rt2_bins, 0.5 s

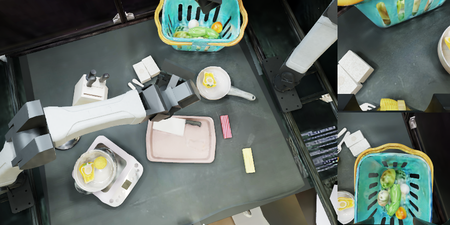R 271 -258 192, 12 32 -94, 94 -35 0, 67. L 98 -67 19, 58 -30 -76, -64 -75 -18, 38. Camera -116 -4 723, 21 -8 -97, -34 -94 0

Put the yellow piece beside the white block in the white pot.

0 128 128 128 128 128 128 26 128 128 127 128 128 128 160
